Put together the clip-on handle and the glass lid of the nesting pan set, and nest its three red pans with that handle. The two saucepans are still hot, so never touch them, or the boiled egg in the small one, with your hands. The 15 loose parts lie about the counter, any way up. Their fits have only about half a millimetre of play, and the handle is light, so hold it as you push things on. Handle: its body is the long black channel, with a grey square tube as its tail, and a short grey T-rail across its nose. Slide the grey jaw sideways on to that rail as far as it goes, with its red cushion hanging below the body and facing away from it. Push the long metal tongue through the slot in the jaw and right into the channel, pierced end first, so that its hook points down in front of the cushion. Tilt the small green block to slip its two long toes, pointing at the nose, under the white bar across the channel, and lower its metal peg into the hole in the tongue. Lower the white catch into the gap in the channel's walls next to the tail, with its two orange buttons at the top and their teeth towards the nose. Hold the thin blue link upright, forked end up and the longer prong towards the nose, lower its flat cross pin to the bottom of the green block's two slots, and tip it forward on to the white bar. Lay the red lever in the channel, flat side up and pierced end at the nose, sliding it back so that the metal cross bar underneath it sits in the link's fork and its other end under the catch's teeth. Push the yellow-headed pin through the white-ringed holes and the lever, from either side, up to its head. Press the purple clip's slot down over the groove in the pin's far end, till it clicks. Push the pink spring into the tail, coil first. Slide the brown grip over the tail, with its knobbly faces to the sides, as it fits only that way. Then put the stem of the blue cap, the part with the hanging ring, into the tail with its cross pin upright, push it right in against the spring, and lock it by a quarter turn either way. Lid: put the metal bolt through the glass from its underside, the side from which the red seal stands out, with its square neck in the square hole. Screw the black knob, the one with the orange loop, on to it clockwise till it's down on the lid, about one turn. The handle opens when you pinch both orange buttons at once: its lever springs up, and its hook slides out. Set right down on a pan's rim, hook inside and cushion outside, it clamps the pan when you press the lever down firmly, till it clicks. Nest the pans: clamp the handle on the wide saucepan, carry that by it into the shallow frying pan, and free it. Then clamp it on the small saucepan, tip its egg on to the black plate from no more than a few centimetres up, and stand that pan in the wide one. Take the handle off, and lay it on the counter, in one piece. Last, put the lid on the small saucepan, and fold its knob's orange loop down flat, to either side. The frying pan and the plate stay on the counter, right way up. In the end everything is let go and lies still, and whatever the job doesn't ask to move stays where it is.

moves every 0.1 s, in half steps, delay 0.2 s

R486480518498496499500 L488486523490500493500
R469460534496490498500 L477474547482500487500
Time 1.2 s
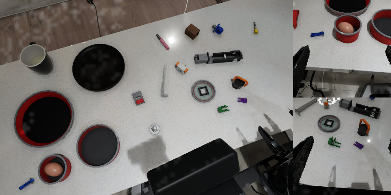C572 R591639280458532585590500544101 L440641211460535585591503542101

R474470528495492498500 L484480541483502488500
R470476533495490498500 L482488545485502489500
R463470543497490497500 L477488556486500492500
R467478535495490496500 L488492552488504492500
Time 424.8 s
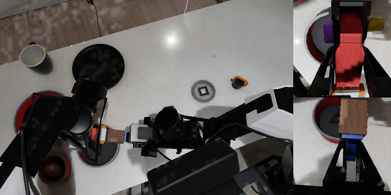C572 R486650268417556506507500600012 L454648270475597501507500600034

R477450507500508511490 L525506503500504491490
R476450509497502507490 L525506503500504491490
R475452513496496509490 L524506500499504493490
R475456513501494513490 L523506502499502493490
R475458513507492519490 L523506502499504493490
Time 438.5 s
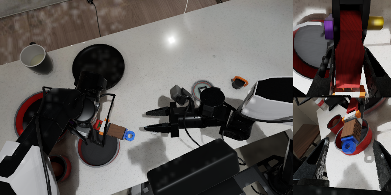C572 R499644278402518499509557582058 L454657281478597506529501596034

R489514480532508488500
R486514476530508487500
R482514477531508485500
R477516472532506483500
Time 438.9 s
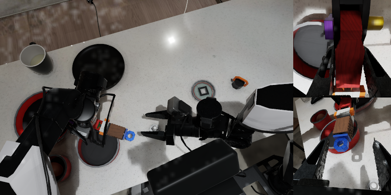C572 R498646276404525511520535592058 L454657281478597506529501596034

R476518471531506485500
R474518471528504486500
R474522471524502485500
R477514474518502489500
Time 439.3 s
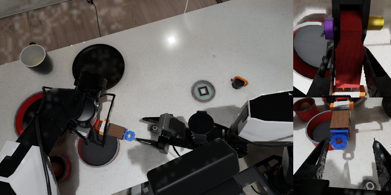C572 R495650273408532523528510596058 L454657281478597506529501596034

R481512485509502495500
R481510494
R484508502
R483506503501500498500
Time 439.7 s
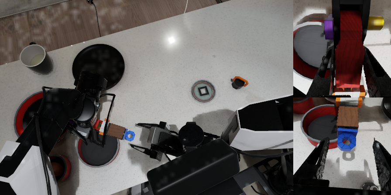C572 R491652270410535527529501596058 L454657281478597506529501596034

R485506504
R485508504
R489508504
R495506502
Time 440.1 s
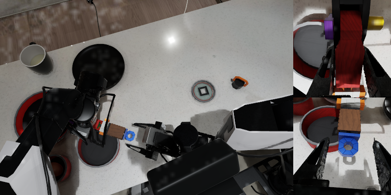C572 R488652271410535527529501596058 L454657281478597506529501596034

R497502501
hold
hold
R482506505501500503500
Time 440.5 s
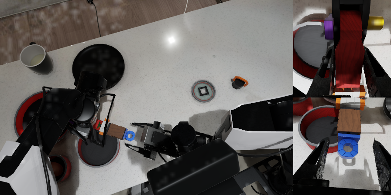C572 R488653271410535527529501596058 L454657281478597506529501596034

R468512508503502503500
R473514506
R477512503499500502500
R477510503
